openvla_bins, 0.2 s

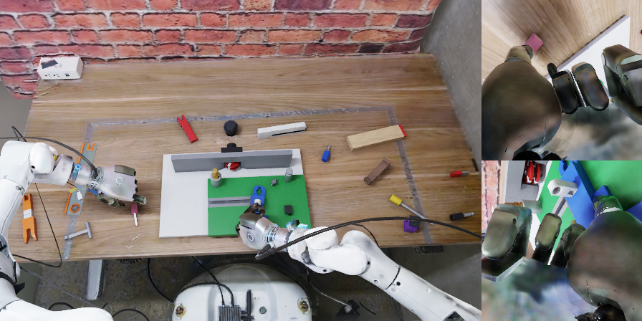R 45 167 1127, 5 -1 100, 99 11 -5, 33, tips 41 -140 240, 42 -185 242, 32 -140 150, 53 -143 142, 67 -149 120. L -321 123 1150, 0 48 88, 97 -22 12, 31, tips -7 146 238, -7 189 237, 4 149 142, 22 154 132, 41 162 118. Camera 1123, 0 -48 -88

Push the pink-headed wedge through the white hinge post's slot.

128 128 128 128 128 128 0 128 128 128 128 128 128 128 128 128 128 128 128 128 128 128 128 131 133 128 128 128 83 128 128 128 128 128 128 128 128 128 128 128 128 128 128 128
